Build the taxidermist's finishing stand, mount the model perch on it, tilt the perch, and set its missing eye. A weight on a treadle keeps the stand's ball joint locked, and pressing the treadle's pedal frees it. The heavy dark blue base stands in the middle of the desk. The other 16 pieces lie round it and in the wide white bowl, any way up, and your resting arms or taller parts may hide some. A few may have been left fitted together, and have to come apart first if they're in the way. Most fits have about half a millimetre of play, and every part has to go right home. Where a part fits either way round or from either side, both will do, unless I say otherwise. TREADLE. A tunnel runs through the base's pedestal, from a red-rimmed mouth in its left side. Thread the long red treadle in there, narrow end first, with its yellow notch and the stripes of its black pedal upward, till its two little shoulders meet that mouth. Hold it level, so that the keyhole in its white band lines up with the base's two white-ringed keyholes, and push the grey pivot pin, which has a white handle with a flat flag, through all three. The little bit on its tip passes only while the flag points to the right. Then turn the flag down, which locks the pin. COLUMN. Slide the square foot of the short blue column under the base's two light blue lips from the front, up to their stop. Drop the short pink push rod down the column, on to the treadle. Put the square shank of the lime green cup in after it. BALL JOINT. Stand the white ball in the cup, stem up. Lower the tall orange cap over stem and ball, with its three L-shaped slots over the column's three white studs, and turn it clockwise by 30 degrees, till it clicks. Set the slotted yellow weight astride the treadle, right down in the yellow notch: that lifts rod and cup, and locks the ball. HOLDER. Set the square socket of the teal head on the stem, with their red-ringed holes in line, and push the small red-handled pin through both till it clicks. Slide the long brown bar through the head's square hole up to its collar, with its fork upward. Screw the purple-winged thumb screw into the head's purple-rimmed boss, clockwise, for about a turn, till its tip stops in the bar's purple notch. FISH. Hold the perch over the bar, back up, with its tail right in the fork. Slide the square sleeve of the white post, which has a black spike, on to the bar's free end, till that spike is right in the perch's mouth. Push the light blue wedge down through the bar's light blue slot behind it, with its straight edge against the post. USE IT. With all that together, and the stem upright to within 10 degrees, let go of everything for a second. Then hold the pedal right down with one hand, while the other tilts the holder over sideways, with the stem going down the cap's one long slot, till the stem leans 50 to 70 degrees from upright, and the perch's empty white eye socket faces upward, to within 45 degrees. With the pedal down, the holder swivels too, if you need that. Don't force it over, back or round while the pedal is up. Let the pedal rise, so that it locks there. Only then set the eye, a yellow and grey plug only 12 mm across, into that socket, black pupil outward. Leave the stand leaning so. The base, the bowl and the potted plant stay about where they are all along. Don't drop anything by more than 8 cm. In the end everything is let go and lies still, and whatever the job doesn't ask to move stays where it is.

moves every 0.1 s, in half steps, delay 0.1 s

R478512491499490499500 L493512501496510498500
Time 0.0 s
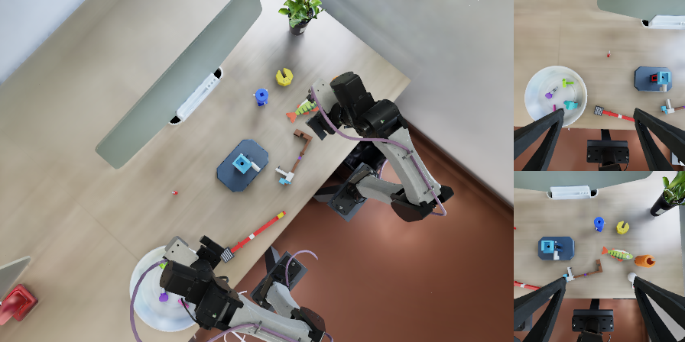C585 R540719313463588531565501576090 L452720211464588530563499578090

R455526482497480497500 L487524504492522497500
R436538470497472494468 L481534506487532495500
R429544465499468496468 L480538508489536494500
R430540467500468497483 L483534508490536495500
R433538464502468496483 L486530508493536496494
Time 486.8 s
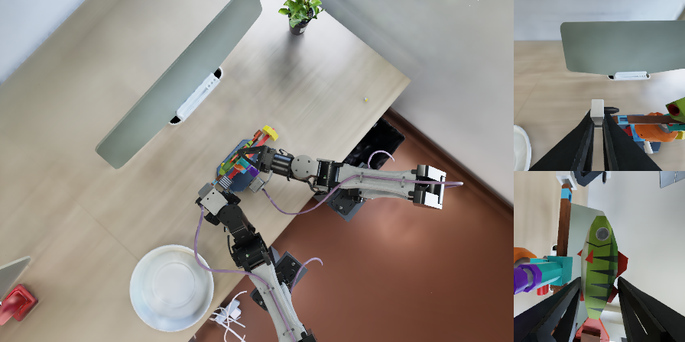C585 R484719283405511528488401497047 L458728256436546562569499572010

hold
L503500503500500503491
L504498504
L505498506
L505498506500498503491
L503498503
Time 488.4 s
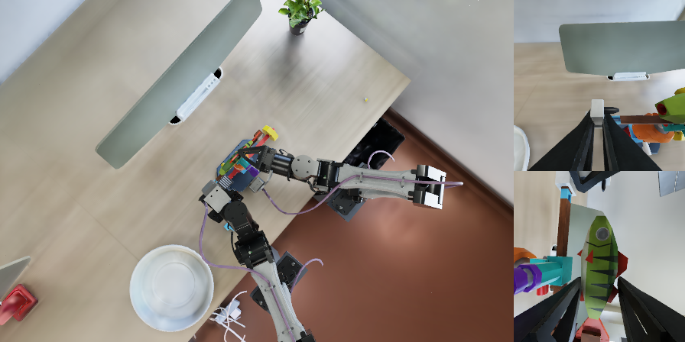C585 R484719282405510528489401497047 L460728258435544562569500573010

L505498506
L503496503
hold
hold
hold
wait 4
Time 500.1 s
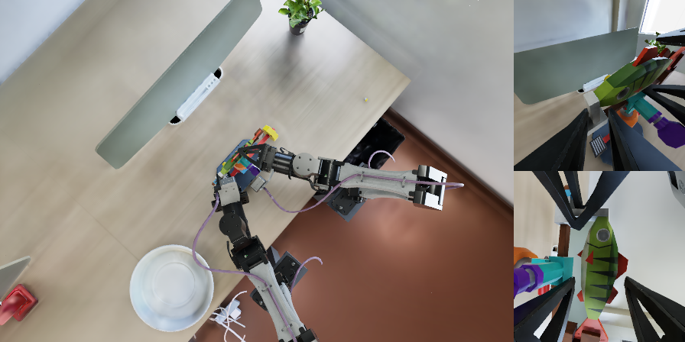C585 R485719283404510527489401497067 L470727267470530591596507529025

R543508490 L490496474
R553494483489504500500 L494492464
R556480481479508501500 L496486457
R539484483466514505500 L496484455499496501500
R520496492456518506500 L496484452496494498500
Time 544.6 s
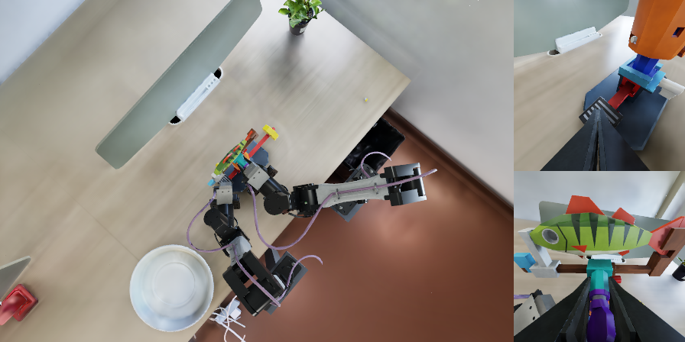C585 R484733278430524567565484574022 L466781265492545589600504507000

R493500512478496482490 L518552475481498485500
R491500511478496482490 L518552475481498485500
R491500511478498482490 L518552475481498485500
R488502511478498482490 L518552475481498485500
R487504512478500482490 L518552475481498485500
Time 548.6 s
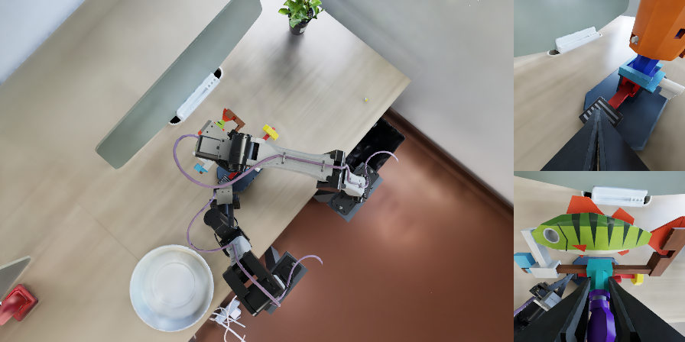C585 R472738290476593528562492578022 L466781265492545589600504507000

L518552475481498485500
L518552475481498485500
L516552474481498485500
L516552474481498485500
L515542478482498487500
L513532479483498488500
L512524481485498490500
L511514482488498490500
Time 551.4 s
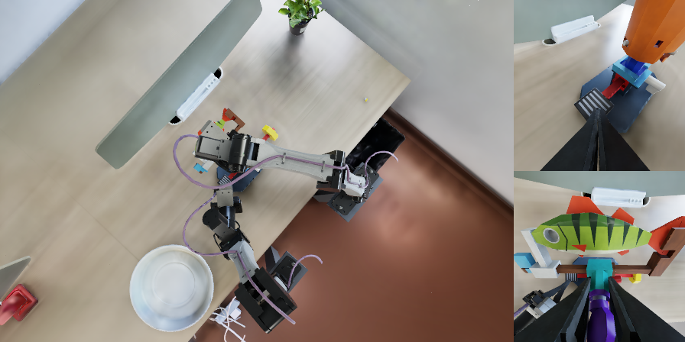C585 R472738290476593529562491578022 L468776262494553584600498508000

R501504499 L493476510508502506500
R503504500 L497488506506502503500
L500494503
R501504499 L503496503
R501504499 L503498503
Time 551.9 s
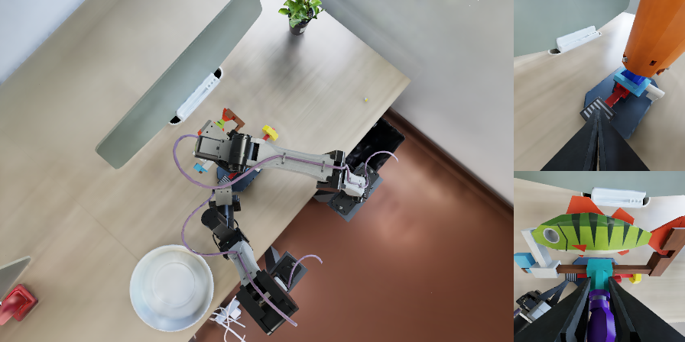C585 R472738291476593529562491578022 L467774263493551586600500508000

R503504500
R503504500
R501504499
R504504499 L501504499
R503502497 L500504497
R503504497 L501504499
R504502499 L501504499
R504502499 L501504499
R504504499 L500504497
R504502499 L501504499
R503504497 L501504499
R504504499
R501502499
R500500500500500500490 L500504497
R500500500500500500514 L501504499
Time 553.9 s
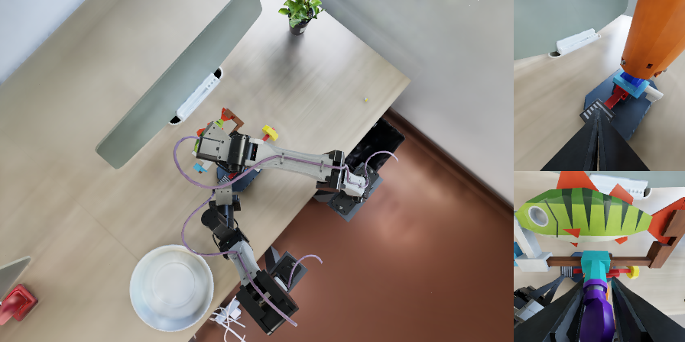C585 R475740290481594528561489579028 L467773264494550587600501507000

R484482507504502510500
R486484505504502510500
R489484505503502509500
R490490504501502507527
R494490503501500504527
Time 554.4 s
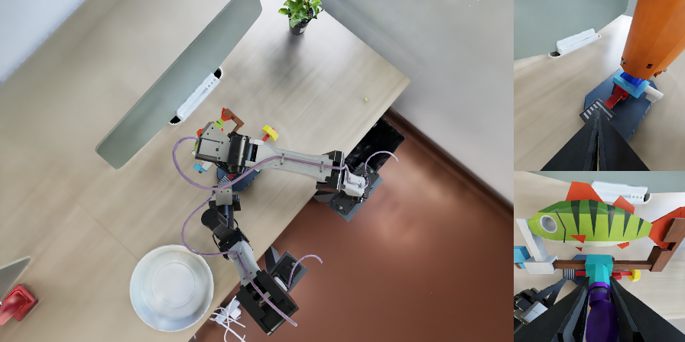C585 R473739290478593529561490579036 L467773264494550587600501507000

R497492500500500503515
R500496500
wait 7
R504478493501506507500
R509456486502512514500
R518428484502520523500
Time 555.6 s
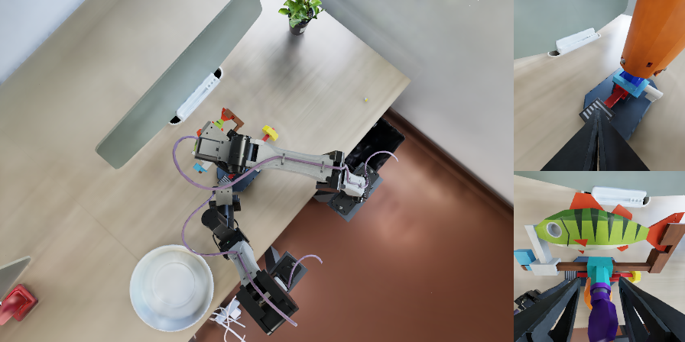C585 R472738290477593530562491578051 L467773264494550586600501507000

R526404481503526530500
R526410481503522527500
R537418496499530528500 L484490485503500500500
R546428511493536528500 L467480471504502499500
R553444524491540525500 L449464460511504500500
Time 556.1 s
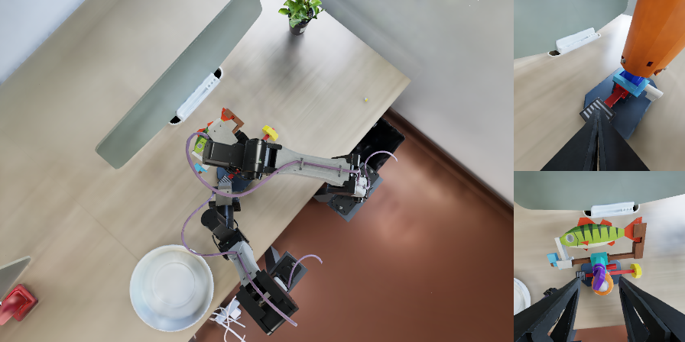C585 R476724288466588534572501569051 L466773262494550586600500507000

R553452530488538525500 L443444463517508501500
R544464535489536524500 L449428474521512505500
R541476535488534522500 L444412495527514508500
R537480531485532522500 L443408509528514509500
R537482528485530522500 L441410516527514508500
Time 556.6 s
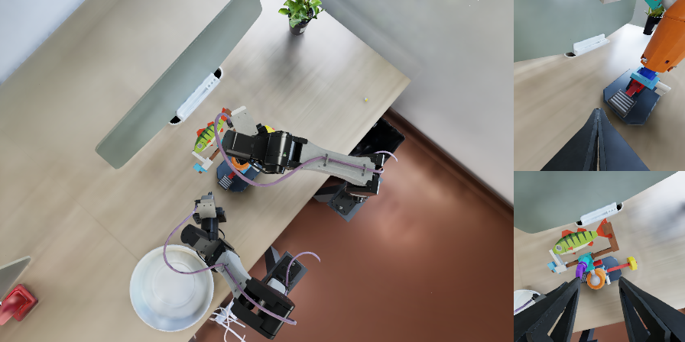C585 R486718293464586537585513551051 L454768254494544590600498508000

R543482534482532525500 L438420522524514505500
R548486537481534526500 L437430523523514501500
R539488530484528524500 L450444520518512499500
R540492534484530524500 L454442521520510501500
R544498538481532523500 L455440525518510499500
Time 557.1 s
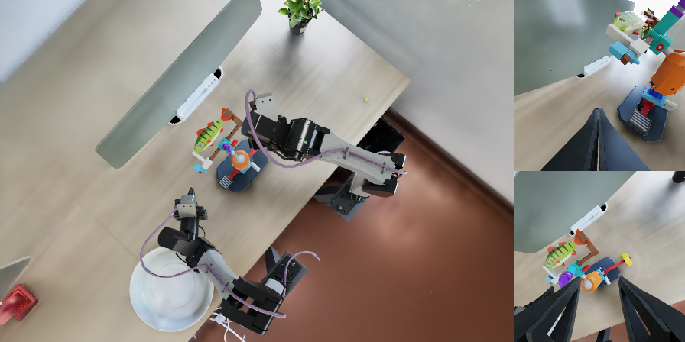C585 R496717301463585537592526531051 L441756258498531595600500502000

R536502532484526521500 L462446521517508501500
R541502538484528521495 L462444527517506503500
R541504538482528522495 L469444529515506502500
R536504532484524518500 L471448530514506503500
R544506538482528519500 L473448533514506503500
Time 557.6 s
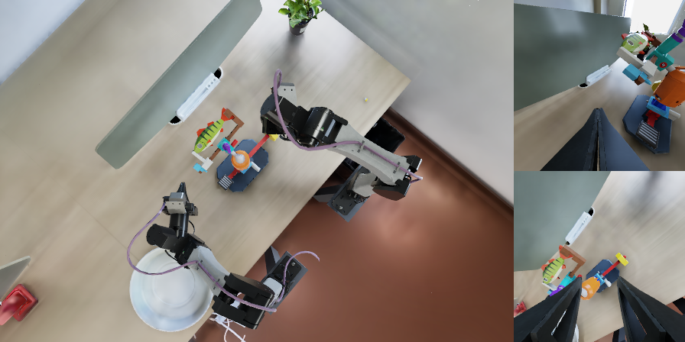C585 R508720311464586537593536506047 L434749263502524597600499499000

R545510537484528521500 L478448535514504503500
R543512531484524518500 L481454532514504503500
R548510537485526519500 L483454532514504503500
R545510537484526521500 L485452533514506503500
R546512534485524519500 L485454531513506505500
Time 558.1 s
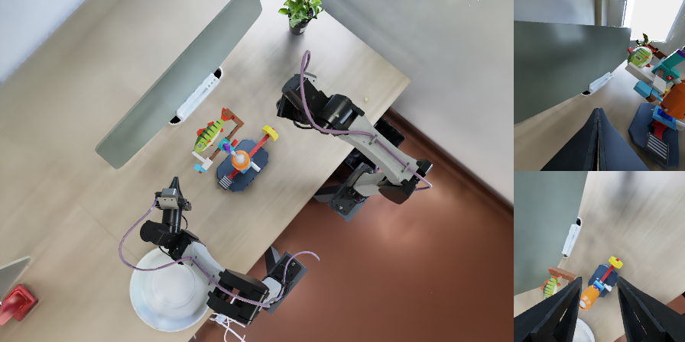C585 R518723319465587536590542486047 L431746266502519598600499498000

R548512534485526519500 L489458524511504506500
R551514531485526522500 L494466517508504506500
R549512529487524521500 L498474513507502504500
R550514527487524521494 L498476513506502503500
R550514527486526524494 L497476511506502503500
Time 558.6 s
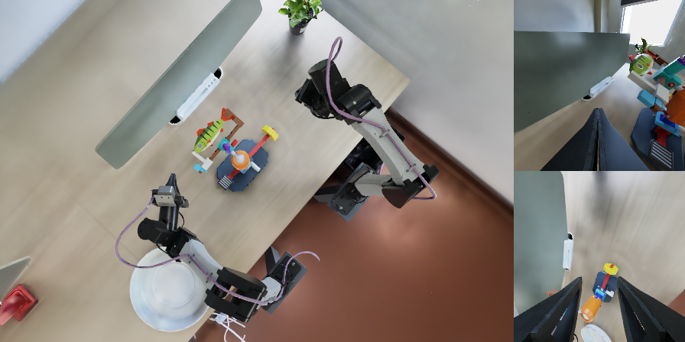C585 R531728327466588535581546464045 L430743268503516599600499497000

R543514523487522521500 L497478511504502504500
R547516524487524521500 L497480511504502504500
R549518526488526522500 L498486507
R540516520489522521500 L500494503
R546518520488526519500
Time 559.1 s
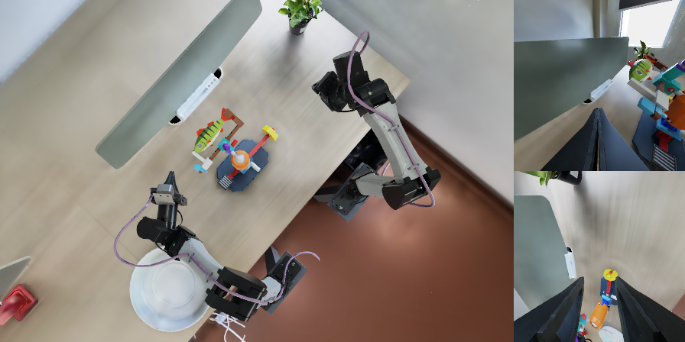C585 R546734334466588533566548442041 L429740270504514599600501496000

R546518523488528522500
R538516517489522521500
R545522518488526519500
R546524520487528521500
R533522515488522519500
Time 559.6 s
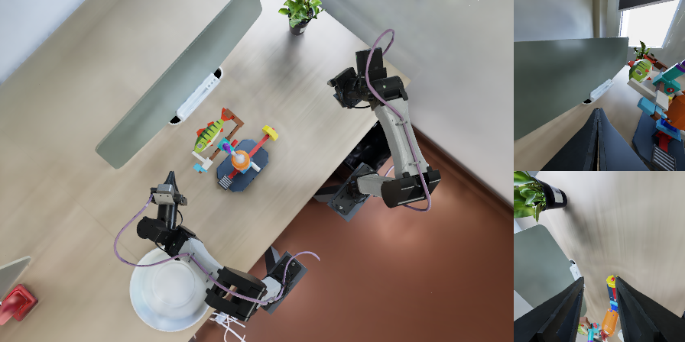C585 R557738338465587533549548427041 L429740270504514599600501496000

R542530518485526519495
R542538521481528521495
R532536517484522518500
R540540517481526518500
R542542516481528521500
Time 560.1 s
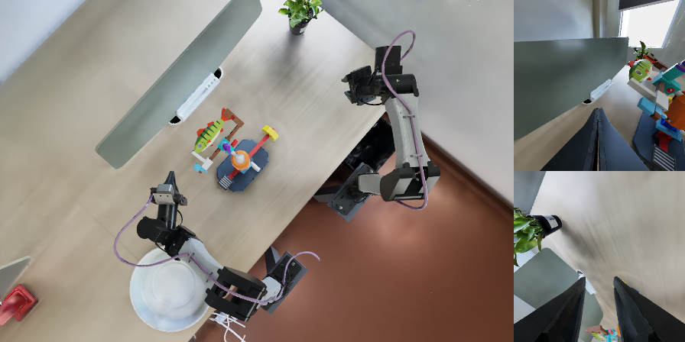C585 R567743342465588533532544416037 L429740270504514599600501496000

R532534514482522519500
R542542513481526521500
R543544511479530522500
R531536507485524519500
R539542507481528521495
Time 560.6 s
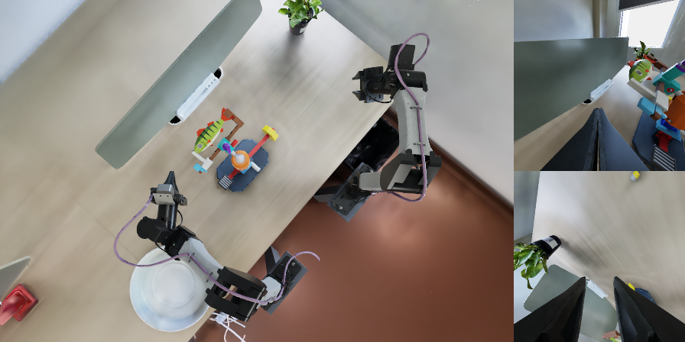C585 R577750345464588531511537408037 L429740270504514599600501496000

R542546507481530523495
R530538505484522521500
R540544501482528522500
R541546500481530523500
R528538498485524522500
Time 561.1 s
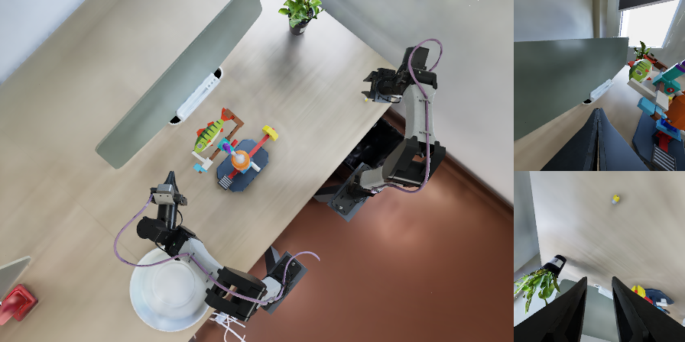C585 R588758346462588530489528405033 L429740270504514599600501496000

R537546496482528522500
R538550494482530525500
R527540497485524522500
R531554493484528524500
R527556494485530525500
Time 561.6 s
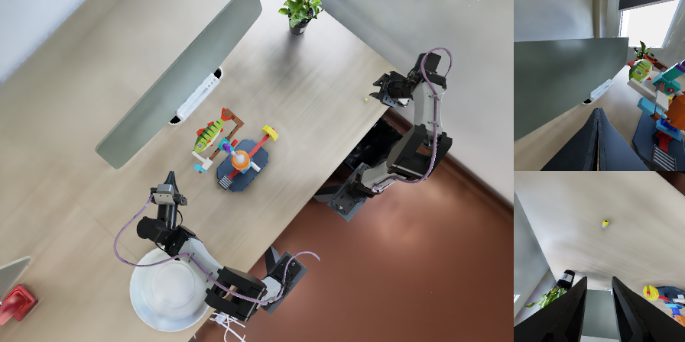C585 R597765346461587530470518406033 L429740270504514599600501496000

R521552494486526524500
R517554495488524522494
R509548497491520520494
R503546497492518518500
R503544497492518515500
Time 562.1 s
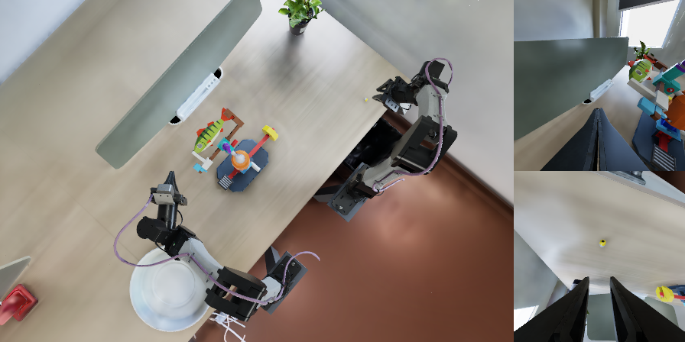C585 R603775346459586531454510411027 L429740270504514599600501496000

R500536497492516515500
R497526497495510513500
R494522497495508513500
R495522494495508513500
R493526493494508514500
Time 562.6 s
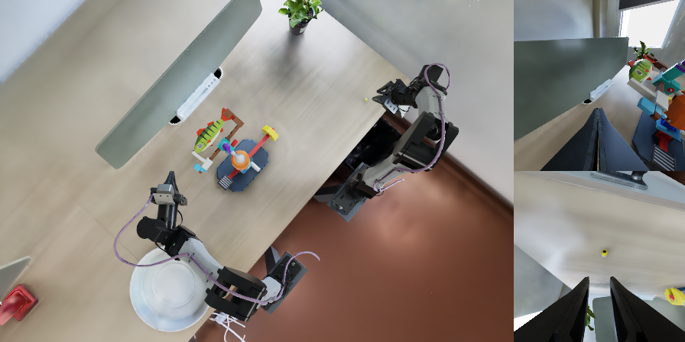C585 R605779347459585533449508414027 L429740270504514599600501496000

R493528490492508515500
R492530491492508515500
R490524490493508512500
R489518491494506511500
R489512491494504511500
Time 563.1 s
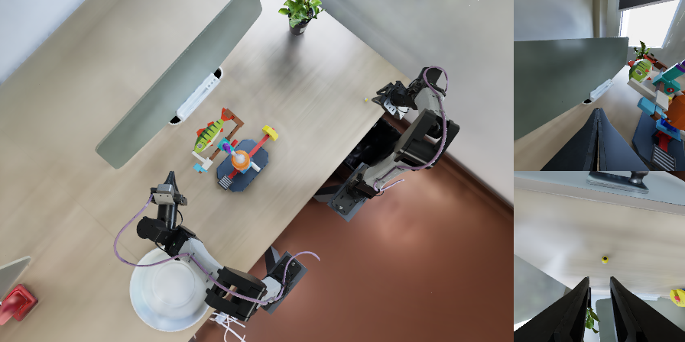C585 R606783346459585533446506416027 L429740270504514599600501496000

R489510491495502510500
R488510490494502511500
R488510490494502511500
R488510490495502510500
R490506490497500508500
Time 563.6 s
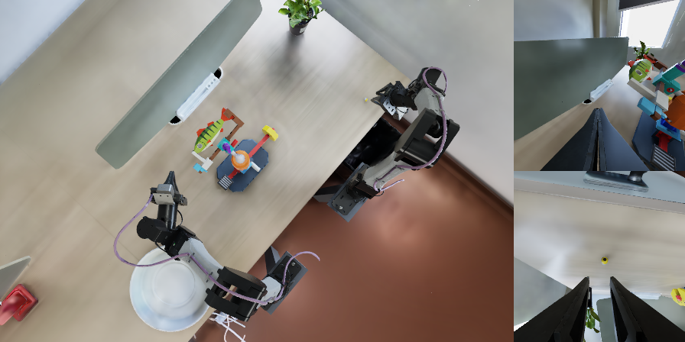C585 R605783346458585533445504417027 L429740270504514599600501496000

R493502493
hold
hold
hold
hold
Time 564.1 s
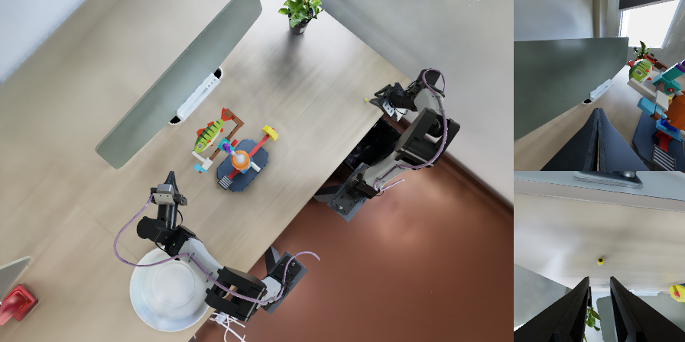C585 R604784345455583532444502417027 L429740270504514599600501496000

hold
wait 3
R497512503500502500500
R493522507
R494522505
R494524508501504499500
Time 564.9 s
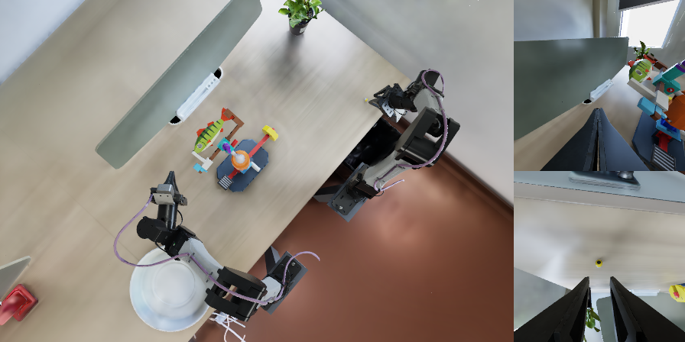C585 R604786345455584531444500417027 L429740270504514599600501496000

R494522511503506497500
R493522512503506497500
R493518512
R494514514
R495512513
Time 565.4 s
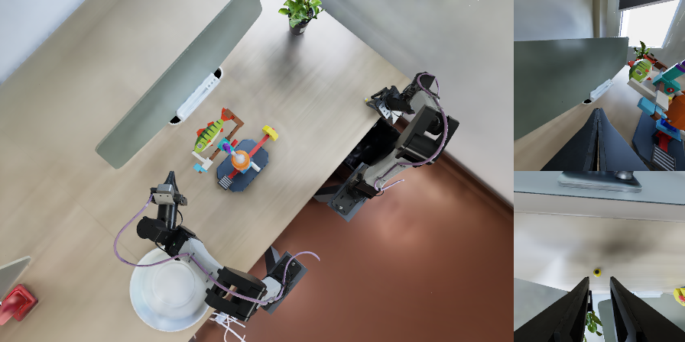C585 R603789345455583532442500419027 L429740270504514599600501496000

R494514511
R493516510
R493516510
R493516510
R494512508
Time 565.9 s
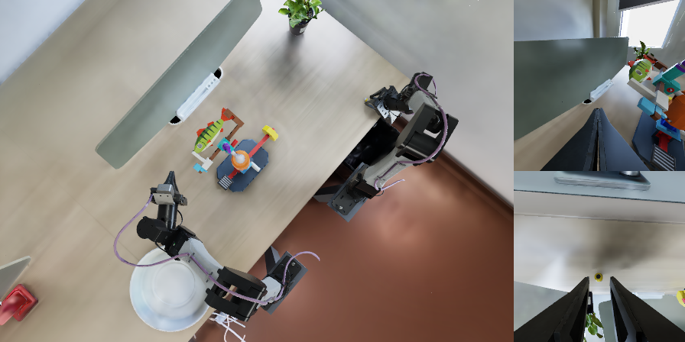C585 R602791346455583533441500419027 L429740270504514599600501496000

R496508507
R496506507
R497504506
R497504506
R496504504
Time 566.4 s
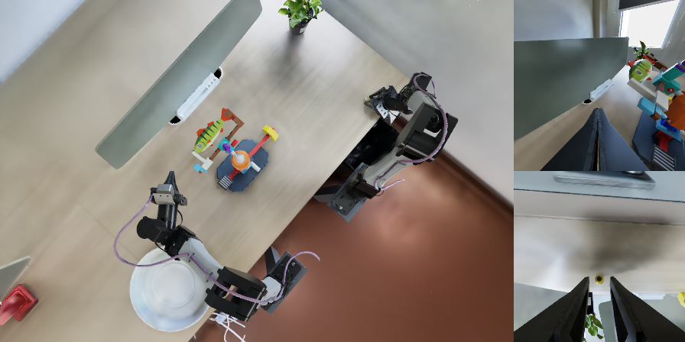C585 R602792346455583533441501419027 L429740270504514599600501496000

R496504504
R499504501
R501502501
R504502502
hold
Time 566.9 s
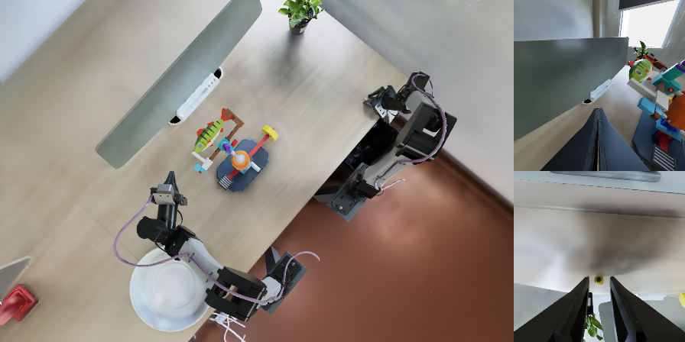C585 R602793347456583533441501419027 L429740270504514599600501496000

hold
hold
R500502500500498500491
R499502501500498500491
R499502501500498500491
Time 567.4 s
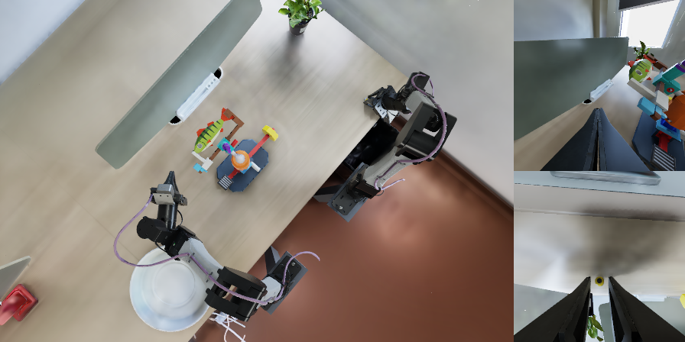C585 R602793347456584533441501419021 L429740270504514599600501496000

R500498503500500500495
hold
hold
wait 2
R501498501501500499495
R501498501500500500495
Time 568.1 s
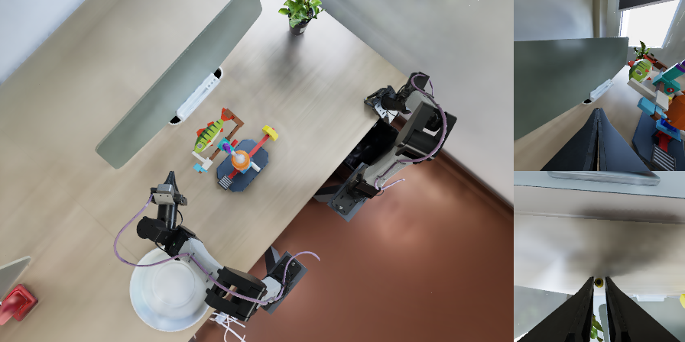C585 R602793347456584533441501419014 L429740270504514599600501496000

hold
hold
hold
R501498501500500500488
R500498500500500500488
R500500500500500500490
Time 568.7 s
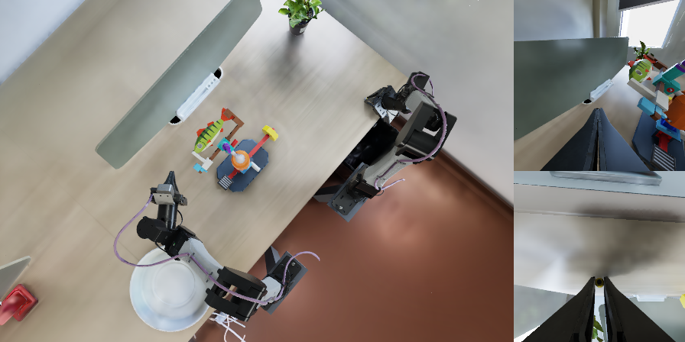C585 R602793347456584533441501419011 L429740270504514599600501496000

R499500499500500500490
R499500499500500500490
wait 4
R500486500
R500472500
R496446504501496499490
R495420513504494493490
R497428514507494493490
R498448510506496495490
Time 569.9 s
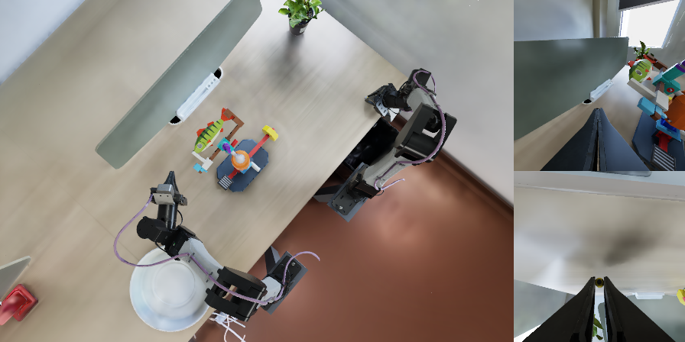C585 R601788348456584531442501418011 L429740270504514599600501496000

R500478497
R500488494
R501488499
R501488501
R503488503
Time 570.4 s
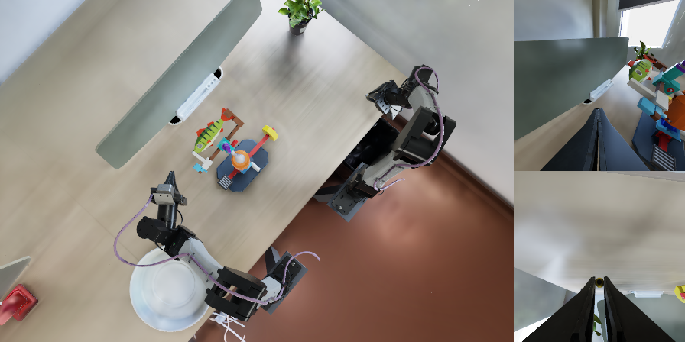C585 R600785347457585531443501418011 L429740270504514599600501496000

R504486504
R503488506
R501494504
R503498503
hold
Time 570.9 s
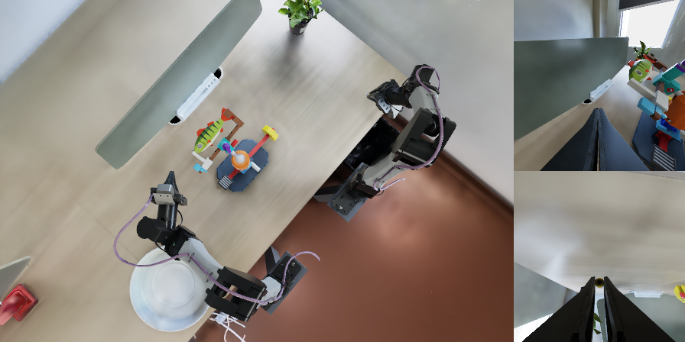C585 R601783348457585532443502418011 L429740270504514599600501496000

hold
R496474507503496494490
R491448514505490490490
R474408522509480480490
R460382524512472475490
R446376509511466471490
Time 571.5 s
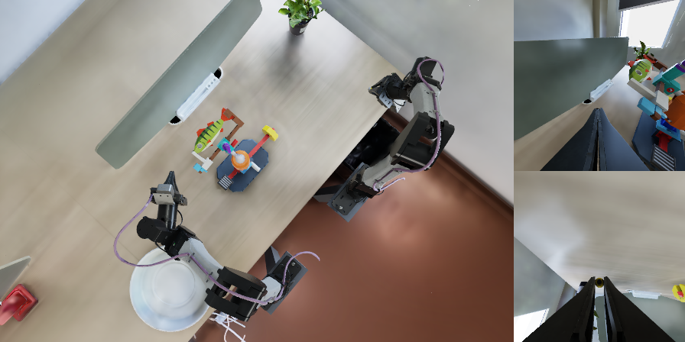C585 R598771353462586534452513413011 L429740270504514599600501496000

R442380497507466469490
R443388480504466469490
R444390470504468469490
R448392459505468468490
R451392450507468466490
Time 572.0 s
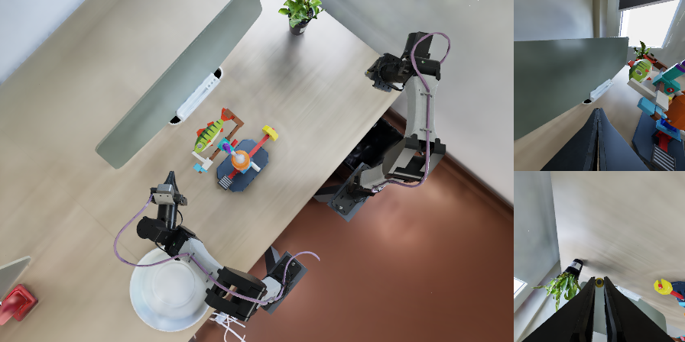C585 R584743353470588536478530407011 L429740270504514599600501496000

R449400446508468465490
R451408442510468464490
R451426445508468462490
R451438450508468462490
R450456462507468461490
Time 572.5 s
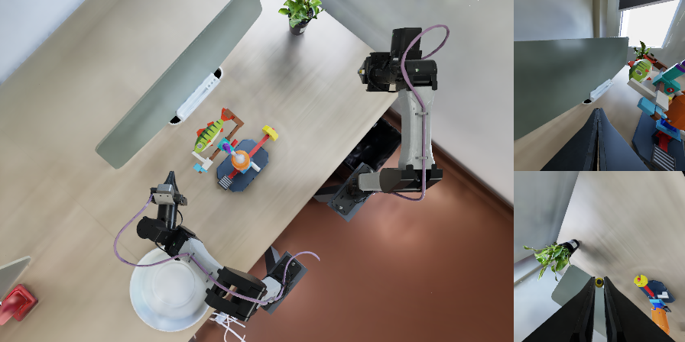C585 R572723344478589540505542409011 L429740270504514599600501496000

R451468471508468459490
R448480483510470458490
R445488491513470458490
R438498504514472459490
R433506513516474458490
